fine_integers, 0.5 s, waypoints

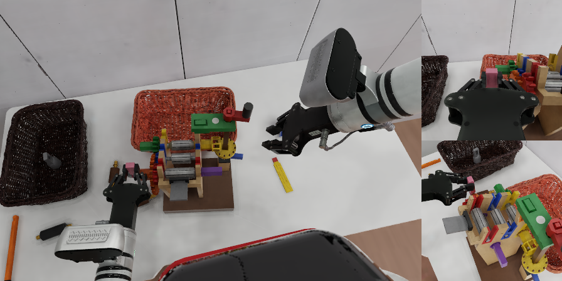R 318 -120 339, 27 46 -85, 86 -51 0, 25. L 360 159 213, 96 -16 -25, -16 -99 1, 17. Camera 112 38 792, 44 -10 -89, -21 -98 0
31795,-11953,33928,-24144,-13813,-6985,2459,36021,15864,21348,23918,-1790,18607,1739

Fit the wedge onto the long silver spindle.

31789,-11975,33904,-24162,-13819,-6958,2552,36048,15953,20736,23922,-1777,18617,916
